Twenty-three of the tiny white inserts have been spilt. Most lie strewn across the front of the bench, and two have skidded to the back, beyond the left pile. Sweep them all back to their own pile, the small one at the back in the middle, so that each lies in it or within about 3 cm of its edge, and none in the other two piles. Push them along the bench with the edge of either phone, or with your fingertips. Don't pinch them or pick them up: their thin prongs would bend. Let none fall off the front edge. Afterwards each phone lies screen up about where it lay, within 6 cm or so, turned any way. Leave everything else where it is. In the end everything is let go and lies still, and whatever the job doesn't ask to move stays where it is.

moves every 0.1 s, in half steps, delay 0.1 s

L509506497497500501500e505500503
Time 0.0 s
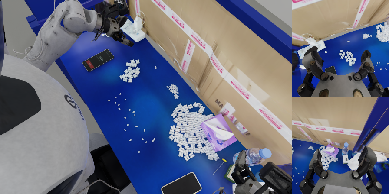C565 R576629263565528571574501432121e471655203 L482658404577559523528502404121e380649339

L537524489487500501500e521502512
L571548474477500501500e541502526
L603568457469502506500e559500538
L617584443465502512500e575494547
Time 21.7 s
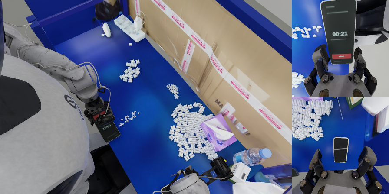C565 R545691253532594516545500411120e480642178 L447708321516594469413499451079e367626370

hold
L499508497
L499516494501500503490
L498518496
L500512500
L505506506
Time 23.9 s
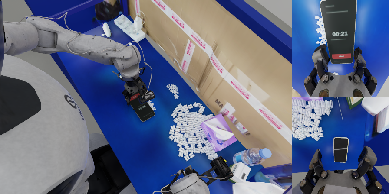C565 R545691253532594516545500411120e480642178 L486711346515594468413497451079e403629376

L574498551
L572498550e578470500
L570498551e584450509
L553500546
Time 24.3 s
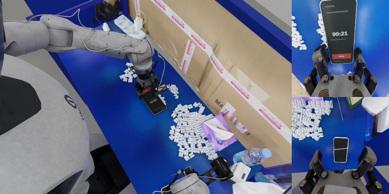C565 R545691253532594516545500411120e480642178 L502711355515593467413497451079e418625375

L540498540
L530500528
L526498525
L515498517
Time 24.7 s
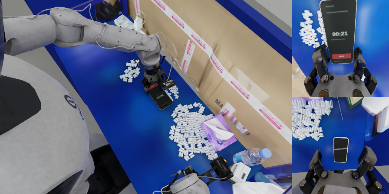C565 R545691253532594516545500411120e480642178 L509711360515594468413497451079e428619375

L508498510
L491492496
L477486487502500497490
L464478485500500493490e452472542
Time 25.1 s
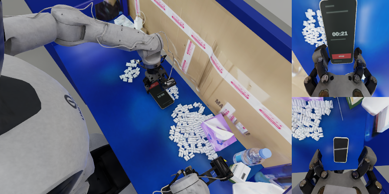C565 R545691253532594516545500411120e480642178 L509710361515594469413498451079e428617376

L457474488500498493490e447464546
L433482495502496497490
L414492491501494498490
L387500485500492500490
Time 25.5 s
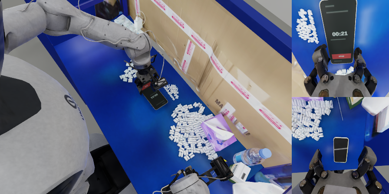C565 R545691253532594516545500411120e480642178 L499706358520593470414502448079e415612384

L373500483500490500490
L369500490499488502490
L370502498501486503490
L378500518502484501490
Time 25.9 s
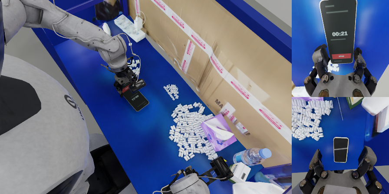C565 R545691253532594516545500411120e480642178 L478706356522593471418502442079e396608389

L382500533499482502490
L392500561499476502490
L398502580502472501490
L407502589503474502490
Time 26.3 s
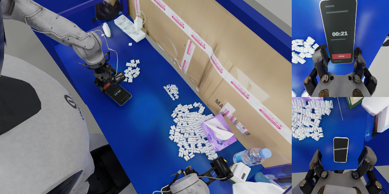C565 R545691253532594516545500411120e480642178 L453706364527593474429501430079e376597389

L412502585502476501490
L426502575502478501490
L435504567503480502490
L458502544502488501490
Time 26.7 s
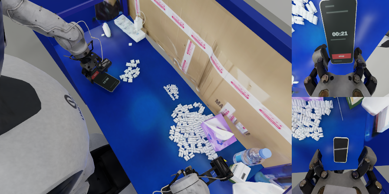C565 R545691253532594516545500411120e480642178 L437706379530593479441501419079e366588386

L470502533502492501490
L485500519
L492502512
L498500506
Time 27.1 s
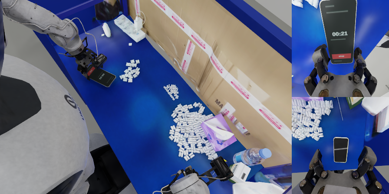C565 R545691253532594516545500411120e480642178 L432706384531593481445501416079e363585385

L498500506
L499500504
L499500504
L498502506
L498502506
L499500504
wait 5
L495500514502486501490
L492502526500474500490
L484502537499460502490
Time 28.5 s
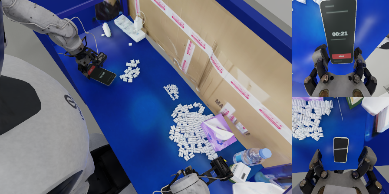C565 R545691253532594516545500411120e480642178 L432706386532593484451502413079e363585385

L481504545501450503490
L478504550502448501490
L477504547500450500490
L476504549501450503490
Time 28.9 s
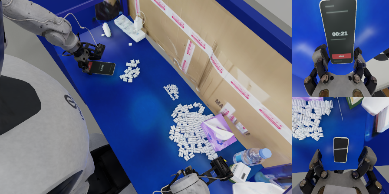C565 R545691253532594516545500411120e480642178 L429706394536593495484501401079e361583384

L479502548501448503490
L482504541502456501490
L481504535502464501490
L488512521500480500490
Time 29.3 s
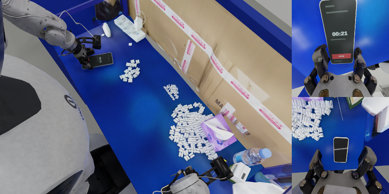C565 R545691253532594516545500411120e480642178 L426707403535593508518501402079e361582384

L492520512500492500490
L496520502
L500514500
L501508503500500500522
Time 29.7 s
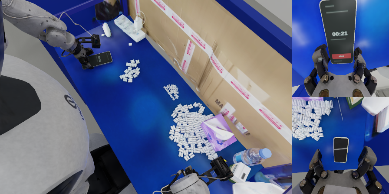C565 R545691253532594516545500411120e480642178 L424710405534593510524501403079e361583384

L499506502500500500522
L497504501500500500519
hold
L498486499500500500511
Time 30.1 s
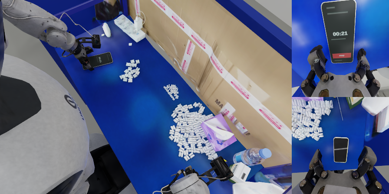C565 R545691253532594516545500411120e480642178 L424710405535593510524501403099e362583384

L498470499500500500510
L501444503500500500517
L503428502500500500512
L505426503501500498508
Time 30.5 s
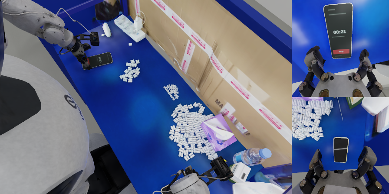C565 R545691253532594516545500411120e480642178 L423703405534594509524501403115e359579383

L506434502
L503454502
L503468502
L502484501
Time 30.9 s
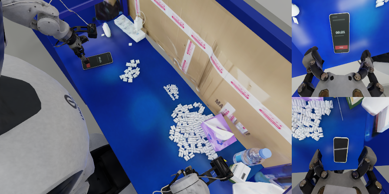C565 R545691253532594516545500411120e480642178 L424692405534593509524501403120e355572379

L502492501
hold
hold
hold
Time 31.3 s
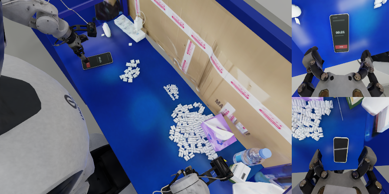C565 R545691253532594516545500411120e480642178 L424691405534593510524501403120e354571379

hold
hold
hold
hold
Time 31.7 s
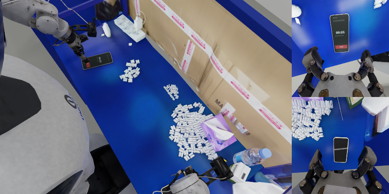C565 R545691253532594516545500411120e480642178 L424691405534593510524501403120e354571379

hold
hold
hold
hold
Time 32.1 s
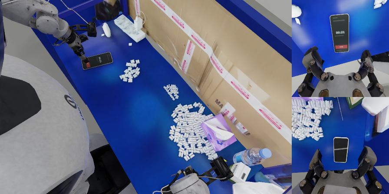C565 R545691253532594516545500411120e480642178 L424691405535593510524501403120e354571379

hold
hold
